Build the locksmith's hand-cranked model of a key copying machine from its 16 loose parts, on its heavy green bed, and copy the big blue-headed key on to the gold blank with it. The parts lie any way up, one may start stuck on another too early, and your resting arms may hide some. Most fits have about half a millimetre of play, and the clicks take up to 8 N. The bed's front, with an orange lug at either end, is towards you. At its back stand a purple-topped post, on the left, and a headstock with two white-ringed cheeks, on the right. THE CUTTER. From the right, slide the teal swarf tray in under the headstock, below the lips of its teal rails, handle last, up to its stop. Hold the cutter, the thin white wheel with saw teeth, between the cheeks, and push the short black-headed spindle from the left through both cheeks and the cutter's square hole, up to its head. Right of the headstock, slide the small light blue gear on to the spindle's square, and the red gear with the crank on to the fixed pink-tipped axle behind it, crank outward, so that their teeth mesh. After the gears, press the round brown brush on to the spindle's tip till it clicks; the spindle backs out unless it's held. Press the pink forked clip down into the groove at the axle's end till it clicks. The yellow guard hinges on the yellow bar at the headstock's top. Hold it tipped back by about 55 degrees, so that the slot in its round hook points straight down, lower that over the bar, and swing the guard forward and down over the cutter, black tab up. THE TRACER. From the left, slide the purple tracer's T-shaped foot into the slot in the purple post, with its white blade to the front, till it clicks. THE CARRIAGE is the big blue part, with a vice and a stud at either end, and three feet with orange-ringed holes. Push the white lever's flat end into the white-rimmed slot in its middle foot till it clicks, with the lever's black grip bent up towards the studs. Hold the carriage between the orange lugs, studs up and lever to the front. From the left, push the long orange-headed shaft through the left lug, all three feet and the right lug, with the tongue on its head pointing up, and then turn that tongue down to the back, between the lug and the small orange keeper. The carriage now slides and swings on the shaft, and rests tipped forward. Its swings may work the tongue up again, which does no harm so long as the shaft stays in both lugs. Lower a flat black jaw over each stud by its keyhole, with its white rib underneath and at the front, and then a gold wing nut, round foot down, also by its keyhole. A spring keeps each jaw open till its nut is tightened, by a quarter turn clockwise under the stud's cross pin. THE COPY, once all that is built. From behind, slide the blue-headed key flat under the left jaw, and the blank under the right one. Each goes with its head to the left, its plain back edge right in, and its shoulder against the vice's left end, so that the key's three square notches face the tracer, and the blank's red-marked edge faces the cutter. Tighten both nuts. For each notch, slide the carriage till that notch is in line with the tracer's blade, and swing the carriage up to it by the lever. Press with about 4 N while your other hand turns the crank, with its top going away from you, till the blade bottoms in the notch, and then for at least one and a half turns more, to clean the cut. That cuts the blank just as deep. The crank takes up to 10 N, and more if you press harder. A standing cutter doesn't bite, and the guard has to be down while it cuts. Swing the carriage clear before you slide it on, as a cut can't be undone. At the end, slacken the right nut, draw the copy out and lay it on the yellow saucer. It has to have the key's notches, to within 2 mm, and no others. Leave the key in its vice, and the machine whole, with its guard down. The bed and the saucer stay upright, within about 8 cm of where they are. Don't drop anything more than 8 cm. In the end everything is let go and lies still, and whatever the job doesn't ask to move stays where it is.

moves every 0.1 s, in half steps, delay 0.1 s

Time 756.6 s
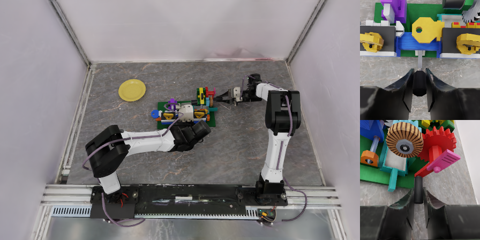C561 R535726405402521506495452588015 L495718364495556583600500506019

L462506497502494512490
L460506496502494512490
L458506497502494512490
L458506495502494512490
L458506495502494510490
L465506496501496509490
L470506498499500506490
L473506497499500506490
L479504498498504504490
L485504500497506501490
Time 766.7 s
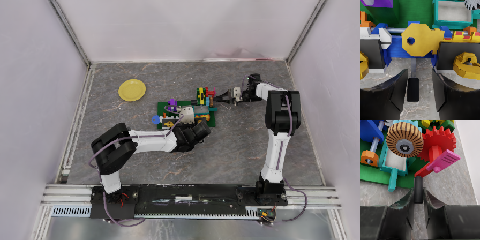C561 R535726405402521506495452588015 L499726363500562579600493505043

L475534461478508517500
L475534461480508517500
L475534461480508517500
L474532463480506517500
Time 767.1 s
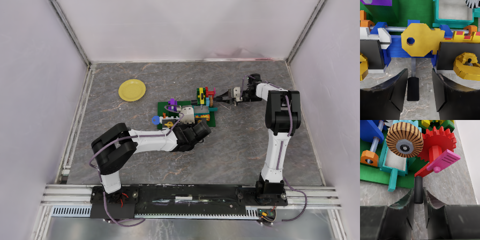C561 R535726405402521506495452588015 L499726363500563578600493505043

L475530466482506516500
L475526472487504516500
L479518478490504513500
L483512484493502510500
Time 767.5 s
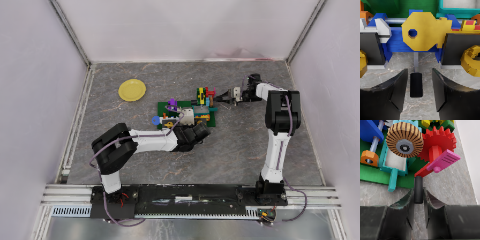C561 R535726405402521506495452588015 L497729360499568574600497504043

L487508490497502507500
L492504494
L494502498
L496502500
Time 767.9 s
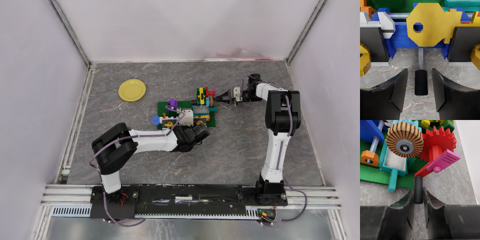C561 R535726405402521506495452588015 L496730359497569572600500504043

L496502500
L496502500
hold
hold
hold
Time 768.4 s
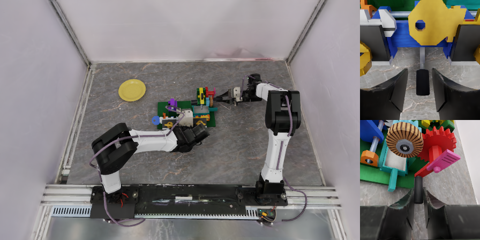C561 R535726405402521506495452588015 L495730359497570572600501504043

L503496503
L503496503
L503496503
L501496503
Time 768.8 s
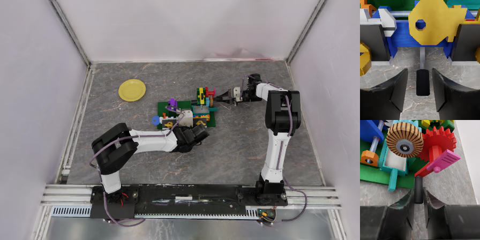C561 R535726405402521506495452588015 L495730359497570572600501504043

L501496503
hold
hold
L504496500502500501460
L509494499502500501460
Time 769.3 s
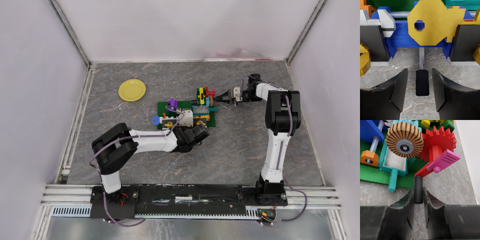C561 R535726405402521506495452588015 L495730359497569572600500503038

L509494499502500501468
L507494499502500501481
L507494499502500501481
L507494499502500501481
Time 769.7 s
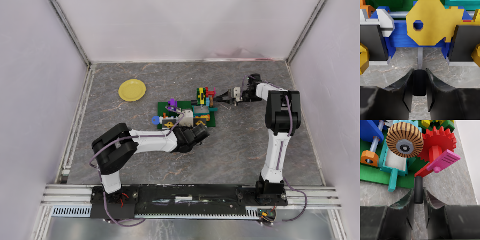C561 R535726405402521506495452588015 L496730359498569572600500503019

L507494499
L507494499
L507494499
L507494499
L506496501
L506496501
L506496501
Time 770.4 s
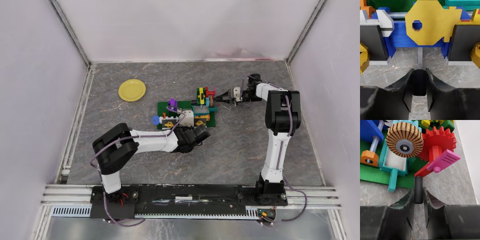C561 R535726405402521506495452588015 L496730359497569573600502503019

L506496501
L506498501
L504498500
L504498500
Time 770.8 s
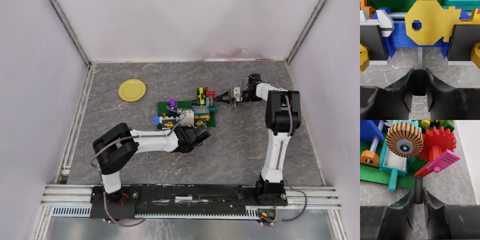C561 R535726405402521506495452588015 L496730359496569572600502503019

L504498500
L504498500
L504498500
L504498500
L504498500
L504498500
L501494503493500497490
L498488504484500497490
L500480504477500497490
L498478506473500497490
L493478506473500497490
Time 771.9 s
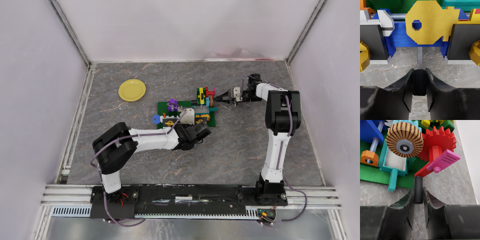C561 R535726405402521506495452588015 L497728359497572569600501503019

L489480506472498499490
L488482503471500501490
L488484503471500503490
L485486505469500502490
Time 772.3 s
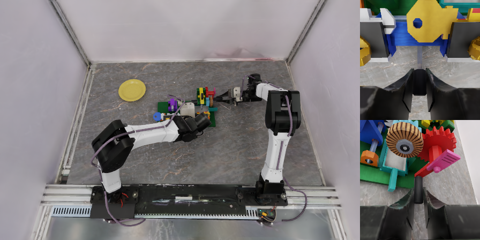C561 R535726405402521506495452588015 L498724360499580561600499504020

L486488503469502502490
L486488503469502502490
L485486505471502503490
L480492500477498508490
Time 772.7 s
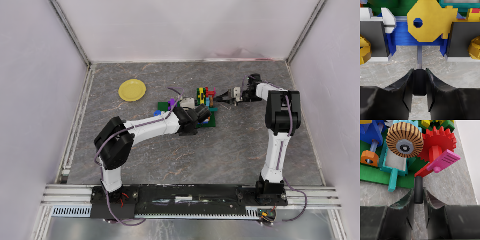C561 R535726405402521506495452588015 L498721361499586551600499504020

L475498498486494512490
L467502497491492511490
L459502500493492510490
L452504501493492510490
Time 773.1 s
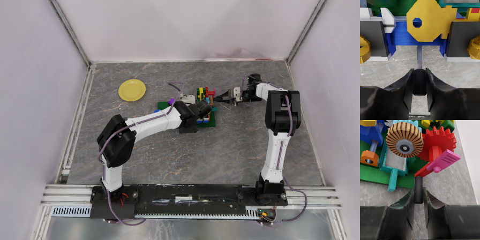C561 R535726405402521506495452588015 L498720362498588547600500504020

L454504500493492510490
L457504499493492510490
L460504498493494510490
L466502499494498504490
L472502499494504498490
L470502498
L468504497
L470502498
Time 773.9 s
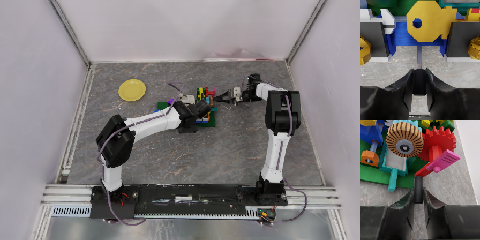C561 R535726405402521506495452588015 L498721362499589547600500503020

L473502497
L473502497
L473502497
L473502497
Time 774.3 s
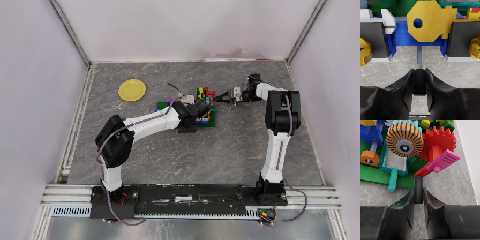C561 R535726405402521506495452588015 L498720362500589546600499502020

L475504498
L476504496497498507490
L477504497499498508490
L481504498499498506490
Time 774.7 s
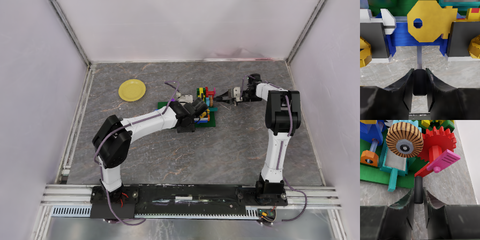C561 R535726405402521506495452588015 L497720362502589545600496502019

L487504499499498506490
L496504498
hold
hold
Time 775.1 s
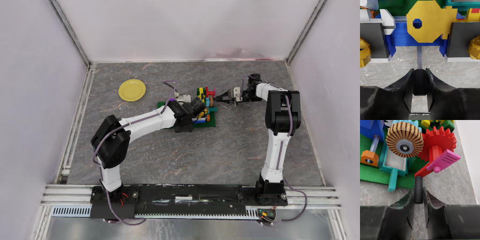C561 R535726405402521506495452588015 L495720362500590544600498503019

hold
L504502500
L504502502
L503502503
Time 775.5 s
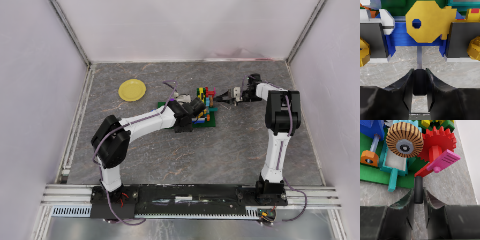C561 R535726405402521506495452588015 L494720362499590544600499503019

L505502504
L505502504
L505502504
L506496507
L504488510499498497490
L505484513
L505482515
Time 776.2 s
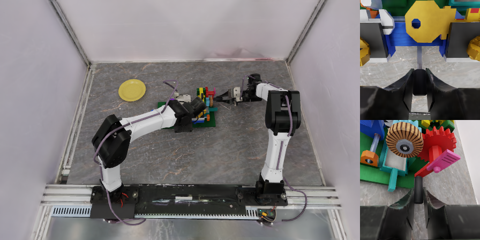C561 R535726405402521506495452588015 L494720362498590544600501503019

L506482511
L507484509499500493490
L507486509501500494490
L509486510501500494490
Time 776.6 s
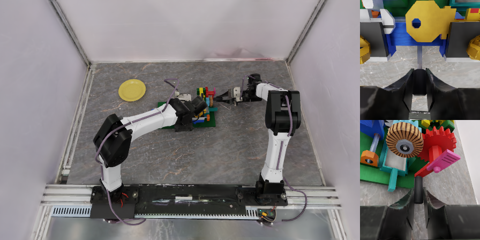C561 R535726405402521506495452588015 L494720362497590543600502503019

L509486510501500494490
L509486510501500492490
L507488509501500492490
L508488508501500492490
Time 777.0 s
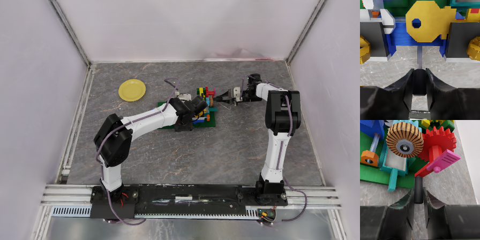C561 R535726405402521506495452588015 L494719363496591542600502503019

L508488508503500493490
L509488508503500493490
L508488508504500495490
L508488508504500495490
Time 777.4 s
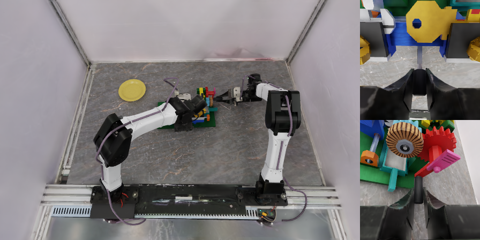C561 R535726405402521506495452588015 L494720363497591541600502504019

L508488508504500495490
L508488508504500495490
L508488508504500495490
L508490508504500495490
L508490508504500495490
L508490508504500495490
L508490508504500495490
L508490506504500495490
L508490506504500495490
L508490506504500495490
L508490508
L508490506
L507492505
L507492505
L506492507
L507492505
L507492505
L507492505
L507492505
L507492505
L507492505
L507492505
R497496477497502501490 L507492503
R494492454497504501490 L510492502503502497490
R493476439497504503490 L508490506
R498460438494504504490 L507488509504500495490
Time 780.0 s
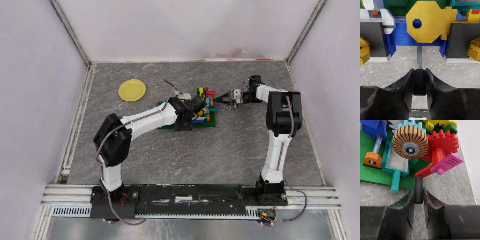C561 R535725402403521508496448586015 L494719363498591541600501504020

R496440444488500508490 L506490511
R494420443486498512490 L507494509
R492400457492498514490 L506498507498500499490
R491386475500496515490 L506498507
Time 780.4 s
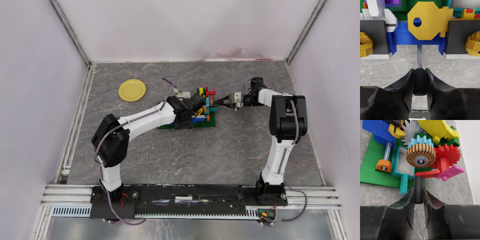C561 R535721396403523509496450586015 L494717364500590543600499504019

R494388499509496515490 L506496507496500500490
R497392523514496513490 L506496507494500499490
R498408540516498509490 L506496507494500499490
R500422552516500504490 L506494507493500501490
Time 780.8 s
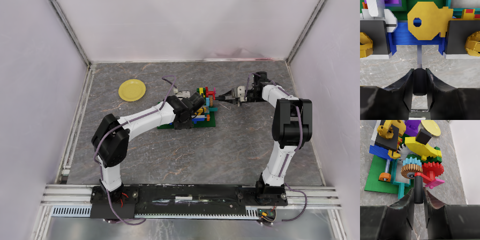C561 R535708396403521509497450586015 L494717364500591542600498504019

R498448556511500500490 L507494509493500501490
R498466556 L507494509493500501490
R500480565501500503490 L505494509493498501490
R502496568500502500490 L504494510
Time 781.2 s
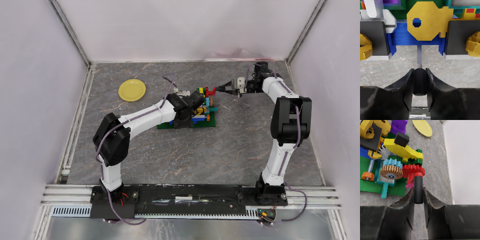C561 R535703404403522510496446584015 L494717364500592539600499503019

R503518564496502498490 L506494511496498500490
R505534561495502496490 L506494511
R504554552492502494490 L506494511496498500490
R505570544490504493490 L504496510
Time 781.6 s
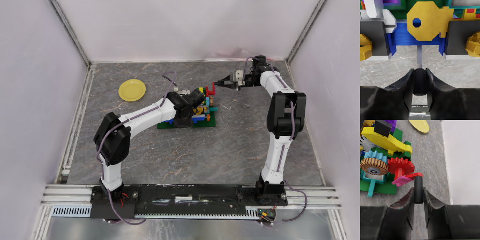C561 R534705413403522510496447585015 L494716364500593537600499503019

R504584528487504495490 L506496511496498500490
R505596515485504494490 L506496511496500500490
R503606499483504495490 L506494511
R500612485478502495490 L505492513
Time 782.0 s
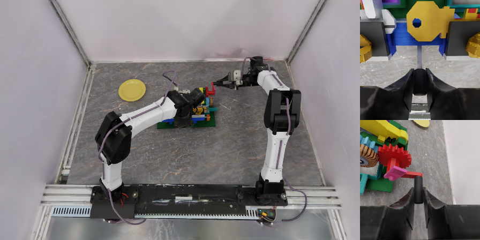C561 R534711417403522510497449586015 L494717364499594535600499503019

R500608465477502497490 L507492514
R497602451475500498490 L505492513
R497580440480500500490 L507492514
R499554441488500503490 L507492514506498496490
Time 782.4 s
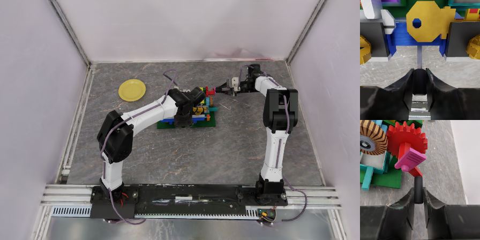C561 R534723414403523509497453588015 L494717364499595532600500503019

R501526446498500504490 L507496509508500497490
R501514457505500498490 L508500506508500497490
R501508461505500498490 L509502504510500498490
R501502468 L507504503509500499490
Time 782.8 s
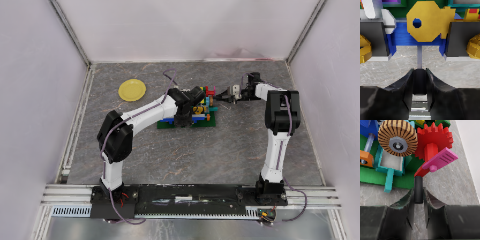C561 R534726406403521508498455589015 L494716365499595532600500503019

R501500472503500499490 L508504501509500499490
R502498475 L506506501511500500490
R502496475503500499490 L506506501511500500490
R502494475 L505508498511500500490
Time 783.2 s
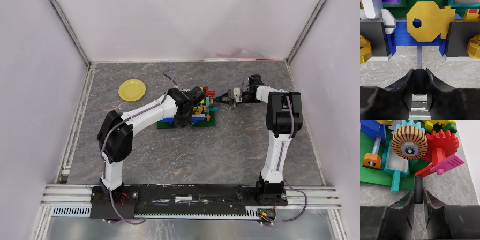C561 R534725403403521508498453588015 L494716365499595532600500503019

R503494477 L505508498511500500490
R503496484 L505508498511500500490
R501498487 L504508500511500500490
R502498490 L504508500511500500490
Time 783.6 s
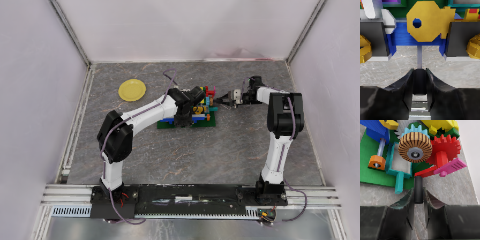C561 R534725401403521509497452588015 L494716365499595532600500503019

R502498490 L503506503511498500490
R501498492 L503502503510498498490
R501498492 L503502503510498498490
R501498492 L503502503510498498490
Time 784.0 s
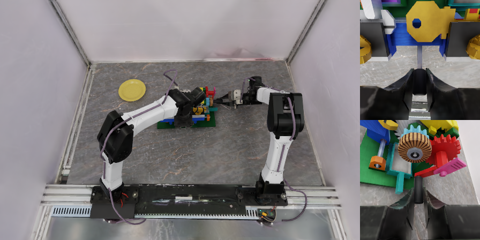C561 R534725401403521508497452588015 L494717364498594533600501503019

R502500494 L503502503510500498490
L503502503510500498490
L503502503510500498490
L506500502510500498490
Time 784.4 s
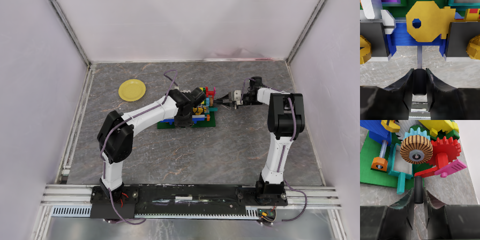C561 R535724400403521508497452588015 L494717364498594533600501503019

L506500502510500498490
L506500502510500498490
L506500502510500498490
R500488485 L505492513509498495490
R499474467 L505484524505498493490
R499456461 L505484524505498493490
R498444464499500502490 L508482523503498493490
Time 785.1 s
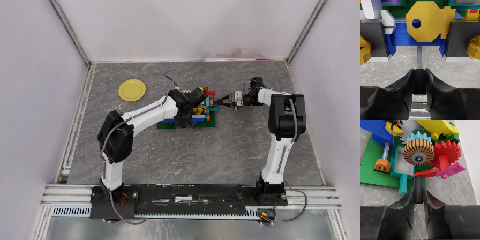C561 R535722397403521509497451587015 L494717364498594533600501503019

R497438481499498502490 L508482523503498493490
R498436490500498504490 L508484523505498493490
R498434506 L508488521504498495490
R496430514500498504490 L509490519504498495490
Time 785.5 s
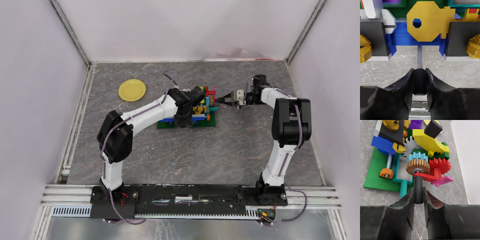C561 R535713395403521509497449586015 L494716365499595533600500504019

R495432528 L509490519504498495490
R493436538503498503490 L507492518504498495490
R494450550 L507494518504498495490
R496466555497500503490 L508494517504500495490
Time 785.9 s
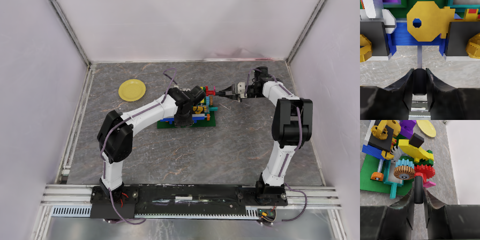C561 R535705399403522510496446584015 L494716365499595533600500504019

R496482561494500504490 L508494517504500495490
R496494566 L508494517504500495490
R496512566495500502490 L508494517504500495490
R497528564495500502490 L508494517504498495490
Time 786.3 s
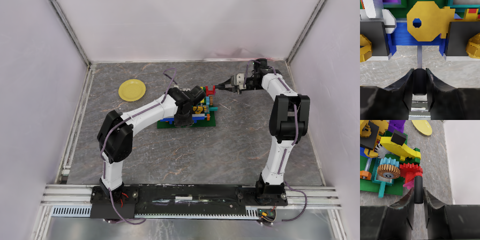C561 R535703407403523510496448585015 L494716365499595533600500504019

R497548558493502501490 L508494517504498495490
R498562551491502501490 L508494517504498495490
R497576538491502501490 L508494517504498495490
R498590530489502500490 L508494517504500495490
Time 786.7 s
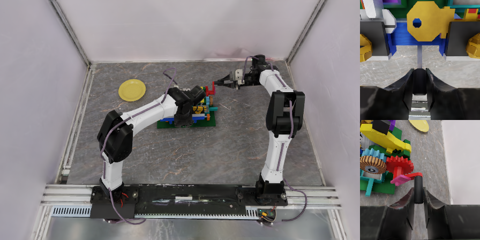C561 R534705414403522510496448585015 L494716365499595533600500504019

R496600514487502499490 L508494517504498495490
R496606498483500499490 L508494517504498495490
R496610479481500498490 L508494517504498495490
R495610461477500499490 L508494517504500495490
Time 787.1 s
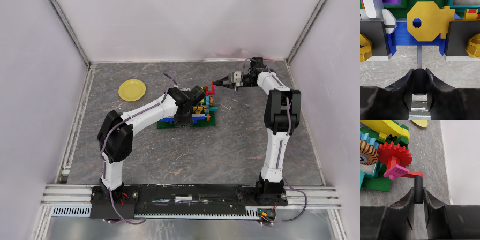C561 R534712418403521510497444583015 L494716365499595533600500504019

R498604443476500501490 L508494517504498495490
R498594428471500503490 L507492518507498494490
R497572414468500504490 L508490521507498494490
R497536416475500507490 L508486521509498495490
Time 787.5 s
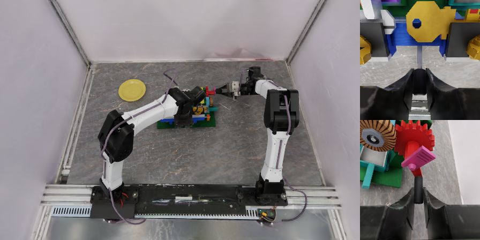C561 R534724411403522510497448585015 L494717364498595531600501503019

R499502436493500501490 L508486521509498495490
R498490443 L508486521509498493490
R498476449 L508486521509498493490
R497466451499500502490 L508488521509498495490
